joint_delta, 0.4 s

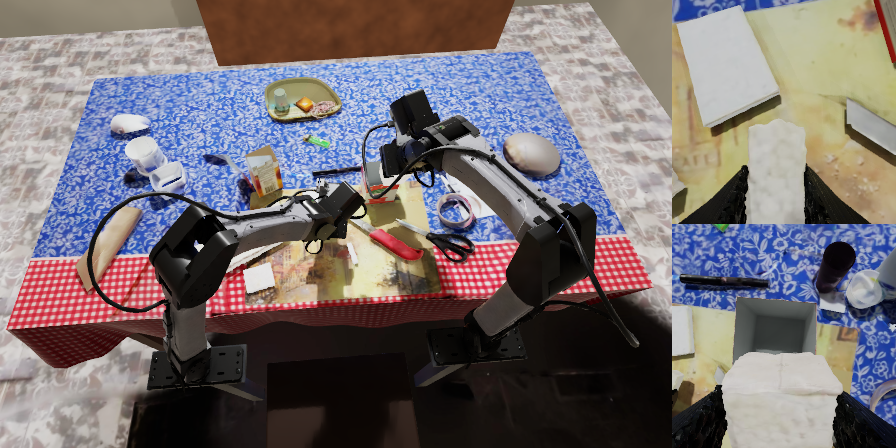R joints 23 91 82 -50 6 14, 374 -166 196, 51 11 -86, 13 -99 -4, 58. L joints -53 112 74 -28 -24 -38, 320 3 48, 54 -4 -84, -16 -99 -5, 30. Camera -150 2 871, 49 -2 -87, -8 -100 -2

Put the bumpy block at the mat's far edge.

R549411439439494481489 L592522583544680801470
